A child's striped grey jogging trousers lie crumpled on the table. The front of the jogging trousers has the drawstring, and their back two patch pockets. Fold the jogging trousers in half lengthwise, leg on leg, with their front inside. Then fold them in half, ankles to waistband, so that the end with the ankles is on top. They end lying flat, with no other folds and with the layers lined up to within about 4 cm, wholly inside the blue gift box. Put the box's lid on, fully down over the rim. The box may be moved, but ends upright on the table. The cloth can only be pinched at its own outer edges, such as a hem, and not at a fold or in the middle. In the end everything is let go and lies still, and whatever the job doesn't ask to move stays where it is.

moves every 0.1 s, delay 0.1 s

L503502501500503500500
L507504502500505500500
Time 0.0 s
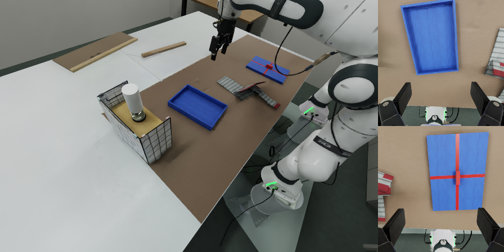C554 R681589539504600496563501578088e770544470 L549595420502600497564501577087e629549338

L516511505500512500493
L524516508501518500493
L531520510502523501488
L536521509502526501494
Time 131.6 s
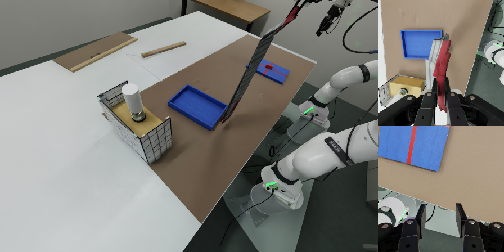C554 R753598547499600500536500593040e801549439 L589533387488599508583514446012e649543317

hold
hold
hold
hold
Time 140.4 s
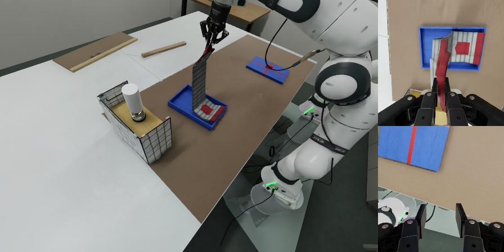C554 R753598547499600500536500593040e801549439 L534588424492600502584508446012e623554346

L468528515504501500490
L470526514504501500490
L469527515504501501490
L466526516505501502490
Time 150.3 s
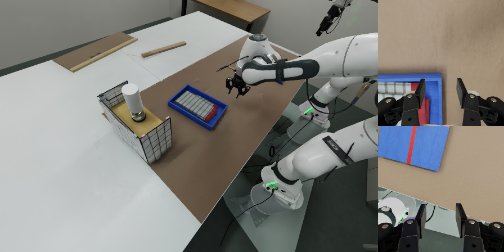C554 R753598547499600500536500593040e801549439 L592649423509599512583500444051e648543322

L524494536506499496507
L525494539506499495507
L528494544507500495507
L521496538506500496500
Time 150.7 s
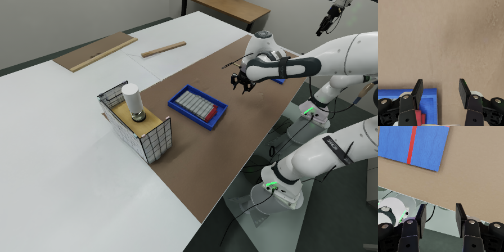C554 R753598547499600500536500593040e801549439 L601647430512598516582499443058e649543323

L521498540506499496506
L522499543507499496506
L526499548508499495506
L520500542507499496500
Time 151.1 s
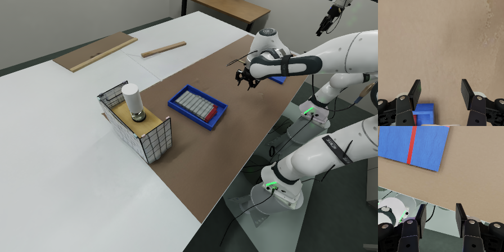C554 R753598547499600500536500593040e801549439 L609645438515597520582499443064e649543324

L520501543506499496507
L522501545507498496507
L526500549507498495507
L520501542506499496500
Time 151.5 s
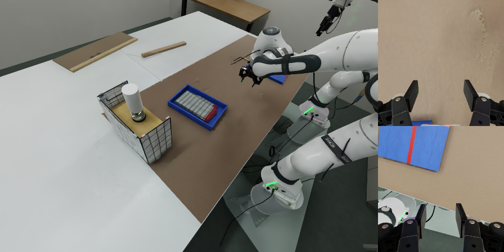C554 R753598547499600500536500593040e801549439 L617644447518595524582499443071e649544327

L521502543506499496507
L522502546507499495507
L527502550507498495507
L520503542506498496500
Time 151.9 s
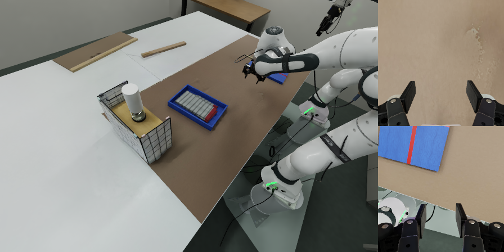C554 R753598547499600500536500593040e801549439 L624644454521594527581499442077e648544330

L521504543506498496500
L523504546507498495500
L527504550507498495500
L520504542506499495500
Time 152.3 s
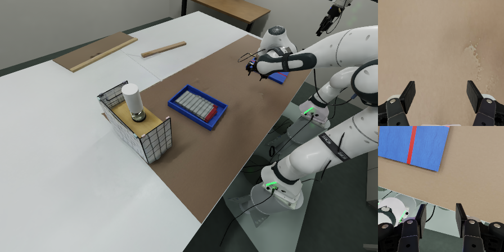C554 R753598547499600500536500593040e801549439 L633644464524592532581499442078e648545335

L521505544506499495500
L522506546507498495500
L526506551507498495500
L521506543506498496500
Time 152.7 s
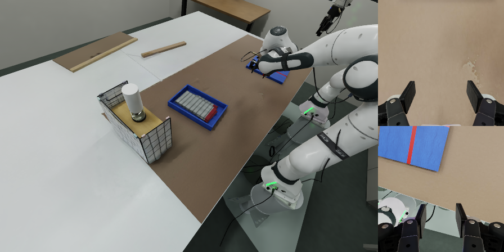C554 R753598547499600500536500593040e801549439 L639644471526590535581499441078e647546339

L521507544506498495500
L522508546506498495500
L526508550507498495500
L520508543506498495500
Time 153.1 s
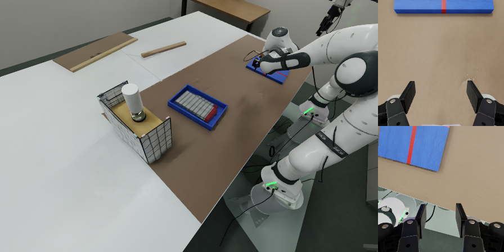C554 R753598547499600500536500593040e801549439 L648644481529587539581500441078e646548345

L521509545506498495500
L522510547506497495500
L526510551507497495500
L520510543506497495500
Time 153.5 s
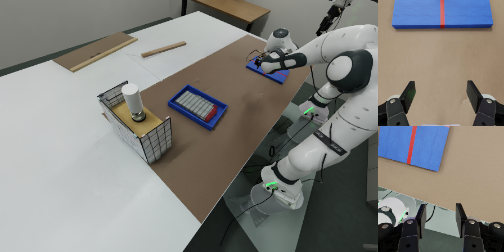C554 R753598547499600500536500593040e801549439 L656645489532585543580500441078e646551352

L521512545506498495500
L521513547506498495500
L525513551507498494500
L520512544506497495500
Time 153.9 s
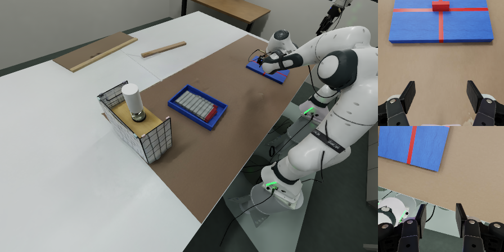C554 R753598547499600500536500593040e801549439 L662647497534582545580500440078e646554358

L520514545506497495500
L521514546506497495500
L525514550507497494500
L520513543506497495500
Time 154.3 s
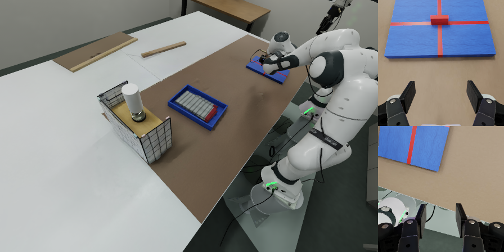C554 R753598547499600500536500593040e801549439 L671649507537579549580500440078e646560365

L521515545506497495500
L521516547506497495500
L525516551506497494500
L519515543505497495500
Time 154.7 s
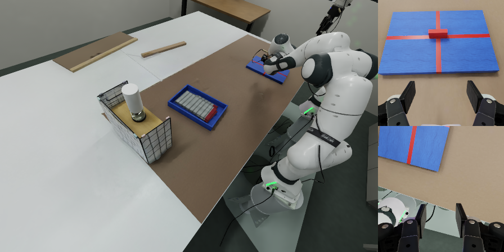C554 R753598547499600500536500593040e801549439 L679650516540575552579500439078e647565372

L520516545506497495500
L520517547506496495500
L523517549506496495500
L518517543505497496500
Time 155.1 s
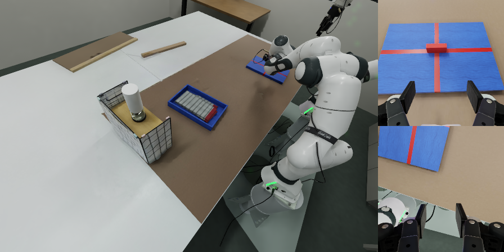C554 R753598547499600500536500593040e801549439 L685652523543572555579499439078e648571378

L516517540505497497500
L512516537505497497500
L510515535505496498500
L508515532504496498500
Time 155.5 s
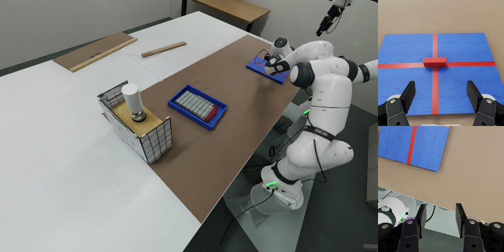C554 R753598547499600500536500593040e801549439 L692653531545569557579499439078e650578384

L506515528504497498500
L504515525504497499500
L502515523503497499500
L502514522503497499500
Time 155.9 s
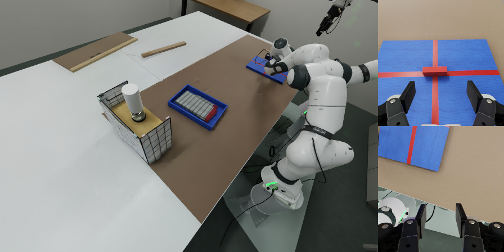C554 R753598547499600500536500593040e801549439 L695654535546567558579499439078e652583387

L502514521503497499500
L503514520503497499500
L501514517502497500500
L499514514502497500500
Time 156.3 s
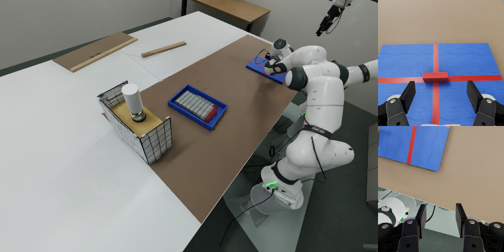C554 R753598547499600500536500593040e801549439 L697655538547565559579499439078e652586389

L497514512501497500500
L496513511501497500500
L496513511501497500500
L496514510501497500500
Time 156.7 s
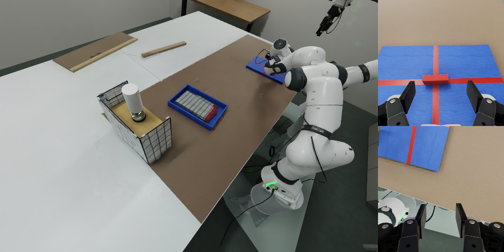C554 R753598547499600500536500593040e801549439 L698655539547565560579499439078e653588389

L496513509501497501500
L497509507
L498504504
L499499502
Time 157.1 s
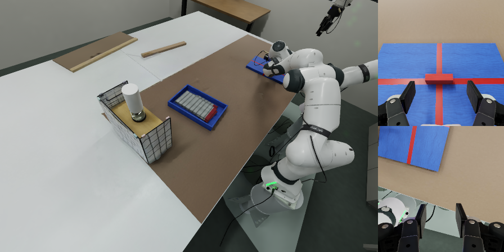C554 R753598547499600500536500593040e801549439 L697659542545565561581500441078e654591391

L499497500
L498498499
L499499498
L499500497
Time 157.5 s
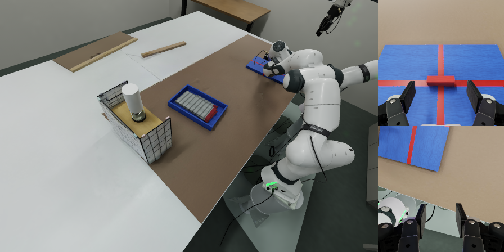C554 R753598547499600500536500593040e801549439 L697658542545564562581500441078e654592391

L500500497
L500500497
L500500497
L500500497
L500500497
L501503498
L502505499
L504510502
L505515505
L506519509
L507521512
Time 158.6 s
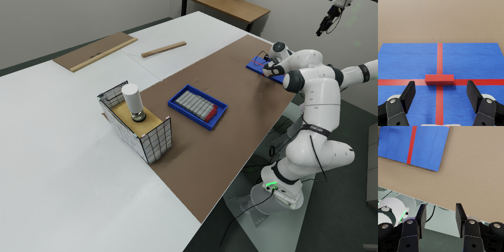C554 R753598547499600500536500593040e801549439 L697661542544565561581500441078e655593392

L507519515
L507517516
L506514516
L504509514
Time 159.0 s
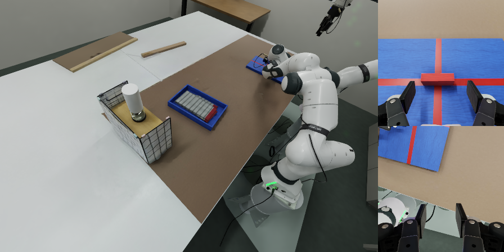C554 R753598547499600500536500593040e801549439 L699665543544566561581500441078e656597393

L504508512
L503508512
L504509511
L504510511
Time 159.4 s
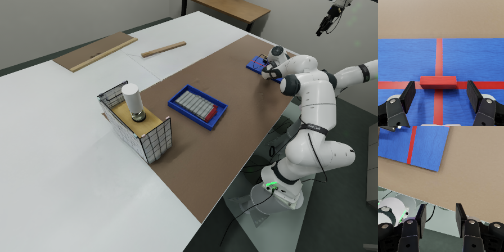C554 R753598547499600500536500593040e801549439 L700668545544565562581501442078e657601394

L504509510
L503506508
L502504507
L501503506500501498460
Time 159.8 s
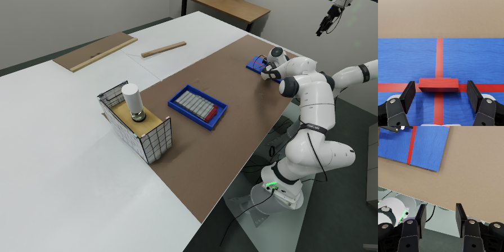C554 R753598547499600500536500593040e801549439 L701669547544565562581501442078e658604395

L501502505500501498460
L501503504500501499460
L501502503500501499460
L501502502500501499460
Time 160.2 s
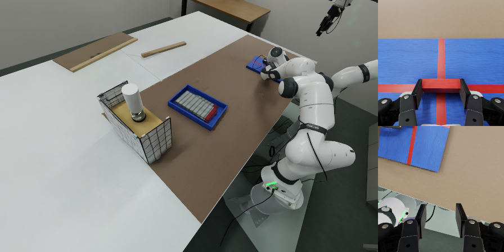C554 R753598547499600500536500593040e801549439 L701670548544565562581501442056e658605395

L501502501500500499460
L501502500499500499460
L501502499
L501502499
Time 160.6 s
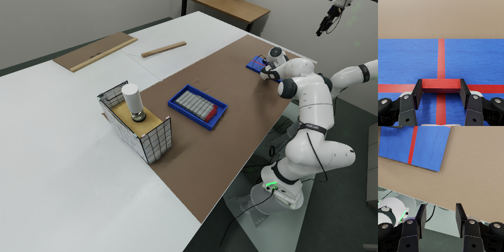C554 R753598547499600500536500593040e801549439 L701670548545564562581500442057e658606396

L501502498
L501502498
L501502498
L501502498
L501502498
L501502498
L501502498
L501502498
L501502498
L501502498
L501502498
L501502498
L501502498
L501502498
L501502498
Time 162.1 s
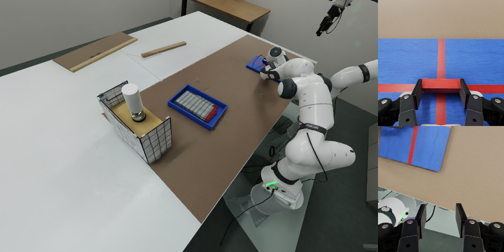C554 R753598547499600500536500593040e801549439 L701670548545564562581500442056e658606396

L499497497
L497492496500499500490
L492479493500496500490
L486467489500494500490
L474461483500489501490
L462457478502485502490
L464461482504487504490
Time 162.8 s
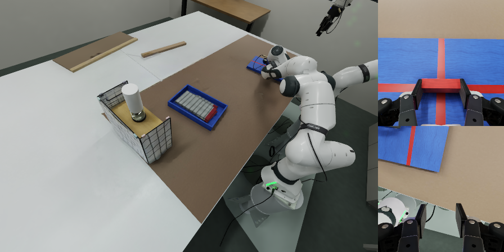C554 R753598547499600500536500593040e801549439 L698666546542565563586494448056e658599394

L460466477504484505490
L455471473504482505490
L456474473505482505490
L454473471505481505490
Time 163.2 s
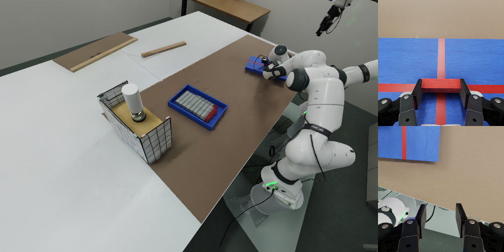C554 R753598547499600500536500593040e801549439 L689663540532567568592494462056e658588389

L453471469505479505490
L457470471505481505490
L457468470506480505490
L455467469506480505490
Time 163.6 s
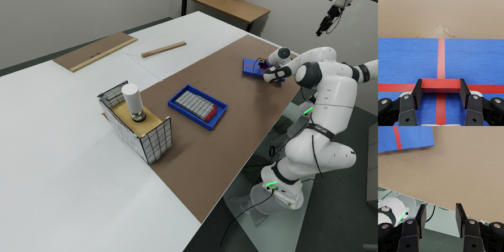C554 R753598547499600500536500593040e801549439 L678663533517568571598495481056e661580384

L458468471506482505490
L458467470506481505490
L457467470506480505490
L462467472507482505490
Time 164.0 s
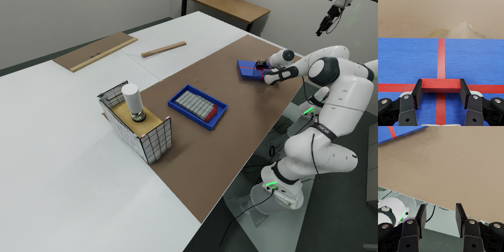C554 R753598547499600500536500593040e801549439 L667662526503569572600496499056e666575379

L463467472507482504490
L461468471507482504490
L464469474507483504490
L464469474506483504490
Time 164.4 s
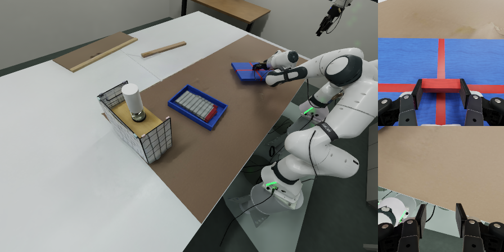C554 R753598547499600500536500593040e801549439 L654659517486569571598498522056e678571373

L464471474506483504490
L468475478505485505490
L467477478505484505490
L466479478504483505490
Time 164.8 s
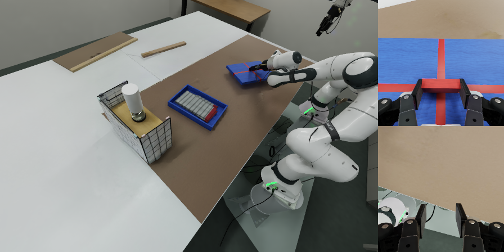C554 R753598547499600500536500593040e801549439 L643656508472569567591498541056e688572367

L469479482504485505490
L469478482505485506490
L467479481505484506490
L470480483504486506490
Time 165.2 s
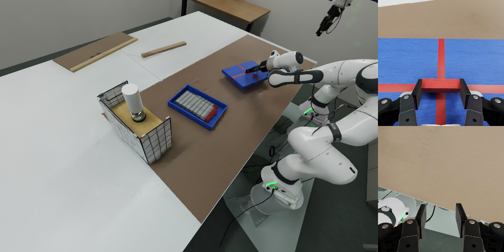C554 R753598547499600500536500593040e801549439 L633656501460569561583498556056e697575364

L469479482504485506490
L468479481504484506490
L471479484504486506490
L470480483503486507490
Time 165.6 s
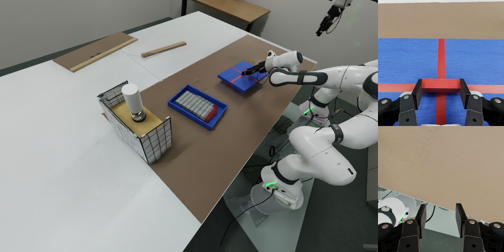C554 R753598547499600500536500593040e801549439 L621655492448569550568498573056e705582362

L469481481503485507490
L472481484503487507490
L471481482502486507490
L469481481502485507490
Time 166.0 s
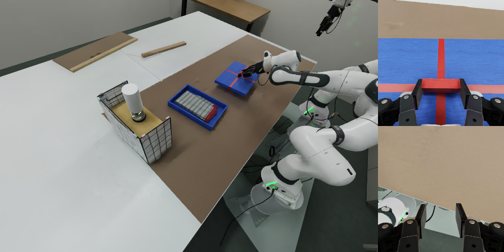C554 R753598547499600500536500593040e801549439 L611654484439569539552498585056e711589362

L472481483501487507490
L471481482501487507490
L469482480500486507490
L472483483500488506490
